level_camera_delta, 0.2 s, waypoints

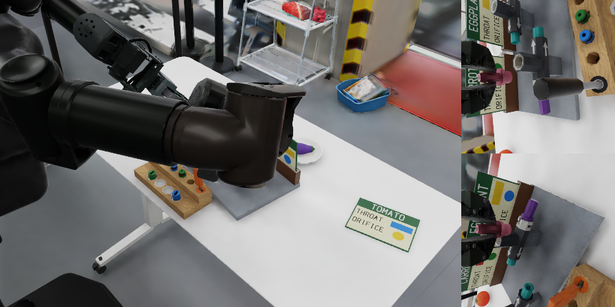R 45 725 909, 27 76 59, -91 0 41, 16. L -98 721 1058, 56 76 32, -51 1 86, 16. Camera 890, 0 64 77, 100 -1 0

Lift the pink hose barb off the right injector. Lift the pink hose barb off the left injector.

R496560466500499502484 L504536554501499500484
